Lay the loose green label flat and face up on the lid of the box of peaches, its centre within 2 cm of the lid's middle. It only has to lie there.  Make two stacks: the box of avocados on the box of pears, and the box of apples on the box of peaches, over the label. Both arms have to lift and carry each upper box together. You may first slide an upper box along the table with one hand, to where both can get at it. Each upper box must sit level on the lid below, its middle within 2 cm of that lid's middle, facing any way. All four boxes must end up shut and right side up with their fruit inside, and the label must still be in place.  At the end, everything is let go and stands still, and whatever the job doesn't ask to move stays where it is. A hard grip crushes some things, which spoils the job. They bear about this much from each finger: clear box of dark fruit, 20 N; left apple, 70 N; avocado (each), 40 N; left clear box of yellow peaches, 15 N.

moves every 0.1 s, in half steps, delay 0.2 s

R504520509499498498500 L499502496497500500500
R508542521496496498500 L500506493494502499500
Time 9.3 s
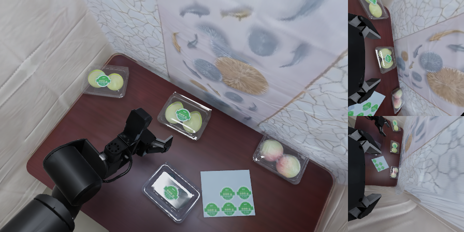C571 R582598249521585549591502459107e540542153 L487692310553559561575500434107e412686223

R512574533492492496500 L500506490492502499500
R517594542490490493500e563500540 L497508490490502497500
R515612546488490494500e575504553 L498506487489502496500e493498508
R514618552489488496500 L495512484486502498500e493500510
R509624548488488497496 L488516487486502501500
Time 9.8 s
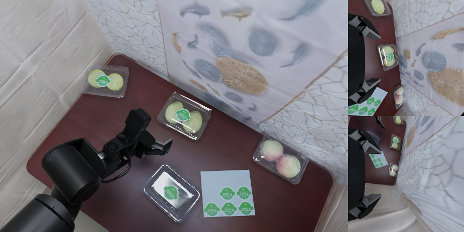C571 R586615259523585546593494465107e549542162 L488693306556562554573493432107e413687224

R505626546488488497500 L494514485486502498500
R494628542490488497495e570528580 L496514481482502496494
R485630536493488500500e571536577 L495516476479504496494e466490531
R468630531495488506500 L484520482479502498494e460488533
R462628526496488505500 L485522484480502500500
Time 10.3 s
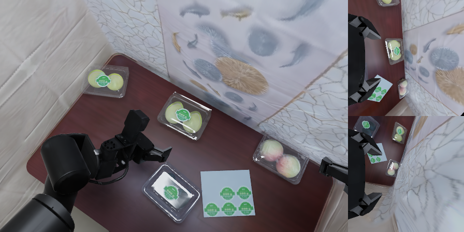C571 R587646272522587543596488475102e564547181 L487698300560569541570480432102e411686226

R450626517498486507500 L490522480479504498500
R441624512499488508500 L492518479480504497500e473488518
R433620508501490512500e552568566 L492520479479504498500e462484516
R427618503501490514500e553576563 L492524473479506498500
R416612495503494520494 L492524473479506498494
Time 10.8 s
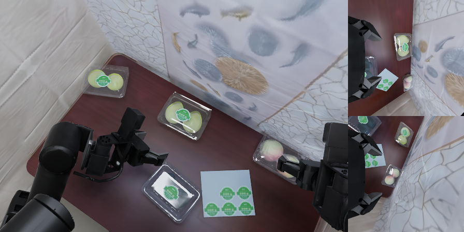C571 R576675278513588547599493486101e576560199 L485702294563574525567466434100e404683232

R409604489504498522494 L494520472478504497494e452472516
R400594477504502525495 L494522475479504498494e442466519
R394586472506504528500 L490526467477506500500
R391576465506508531500 L493522468479506498500
R386572456505512534500 L494522472479504498500e460470517
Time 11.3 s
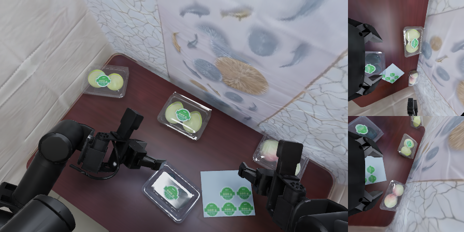C571 R550701276494584554598516486095e587585214 L484708286566575506562450440093e394677236

R386560448506520538495 L495518476480504497500e454464522
R389554439503528543500 L491520474483506500500
R403538435498532544495 L495516476484504499500
R417526433496536541500 L496514481486504498500e475474516
R430514440496536538500 L496512485489504498495e470470520
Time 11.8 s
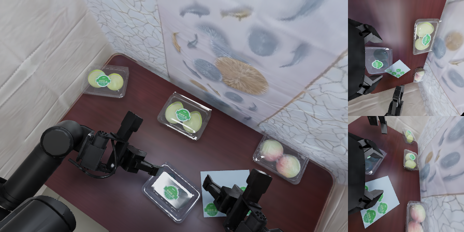C571 R527712266480576561583546469090e591611219 L483711281567574493559441446093e388672239

R437512443494530535500 L494514485491502502495
R455508457496522525500 L498510487493502500500
R466506468496516518500 L497508490494502499500e486484511
R481506482497508510500 L498504494e486484511
R491502494e502520486 L496504495
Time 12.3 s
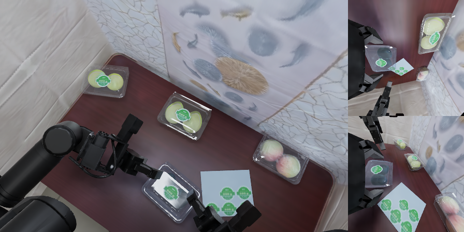C571 R514713255478572565559564450089e590634217 L483713278568572486557436449088e384669242

Re504510489
hold
hold
hold
hold
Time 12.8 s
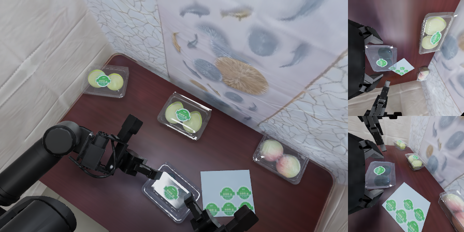C571 R513714255477572565557564449089e590639216 L482714277568572486557436449088e383668242

hold
R494516499 L503516498
R490532497500498500500 L506532495500498500500
R485546496500496500493 L511546492497496500495
R482554496500496500493 L514552489497496500495
R480550500500498500490e488544484 L515546486500496500491
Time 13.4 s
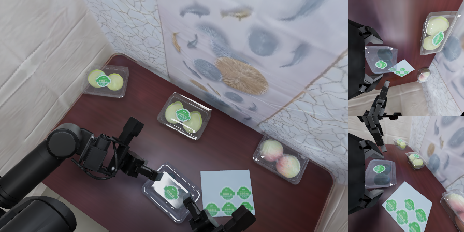C571 R512719255476572566558565450087e589642215 L483720276568572487558436450087e384669240

R481544504497498500493e490540483 L516538485500498500493
R486536508498500501490 L516532485499500498490e508508494
R487528510500500500493 L514526489499500498493
R491516504500500500487 L508514494498500501487
R494506502500500500490 L504504499500498500490
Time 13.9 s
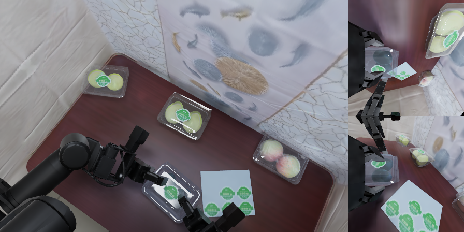C571 R508730256476572565559564451072e586650213 L486730273568572487559436451073e387672237

R497502500500500500485 L501500502500498500485
R499500498500500500490 L500500500500500500489
R497498500500498500493 L503498498499500498493
R494496502 L505496494
R495488504e507500492 L506488495
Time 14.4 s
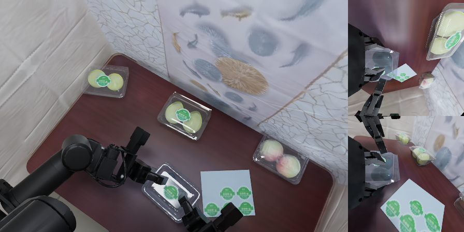C571 R508731256476573565559564450056e585651213 L486731274567573489560437451056e388673237

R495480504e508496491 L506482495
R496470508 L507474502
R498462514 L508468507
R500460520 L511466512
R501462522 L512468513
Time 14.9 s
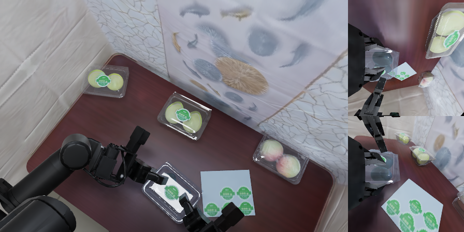C571 R508727256476573564559563450055e587650212 L487727274568573488560436452056e388673237

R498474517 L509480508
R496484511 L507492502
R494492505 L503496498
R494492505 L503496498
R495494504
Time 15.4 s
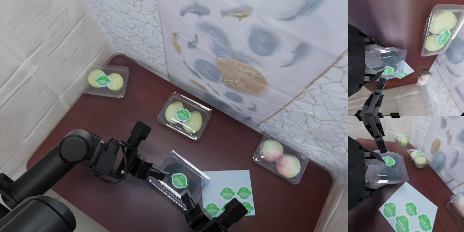C571 R509723258476573564559564450055e588647213 L488723276568572488559436452055e388673240

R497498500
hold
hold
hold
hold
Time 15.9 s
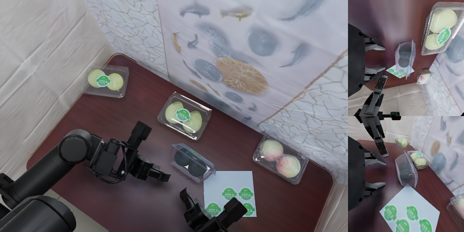C571 R508723259475572565559564451054e589645213 L488723276568572487559435452054e388673240

hold
R505478506500500500490 L501492512500498500506
R508456514500500500490 L503486520500496500506
R520438540496496501477 L502478533500492500516
R529430558490492500482 L500474540500490500513
R538438594487486502479 L500472543503490500519
R539460611480478503488 L501474542503492500512
